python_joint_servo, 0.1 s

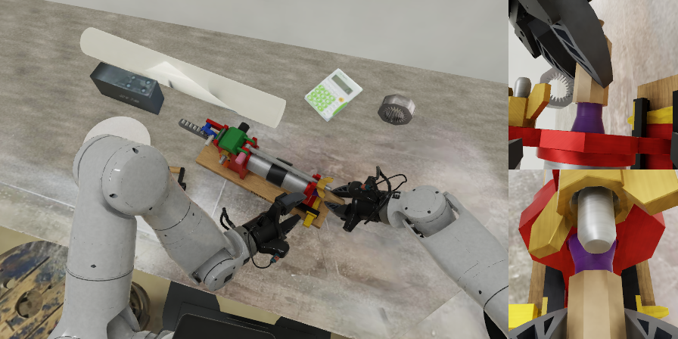R joints 43 -30 -66 -104 75 6 37, 423 -163 98, 21 67 -71, 96 -30 0, 27. L joints 148 88 -119 -134 -69 13 70, 376 -80 120, 71 -64 -31, -38 2 -92, 89. Camera 105 -29 965, 38 9 -92, 23 -97 0
right.servo_j([0.748, -0.522, -1.151, -1.822, 1.303, 0.101, 0.647])
right.gripper.move(0.027)
left.servo_j([2.577, 1.543, -2.081, -2.334, -1.205, 0.225, 1.220])
left.gripper.move(0.089)

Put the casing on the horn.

right.servo_j([0.731, -0.546, -1.134, -1.825, 1.322, 0.105, 0.627])
right.gripper.move(0.000)
left.gripper.move(0.090)
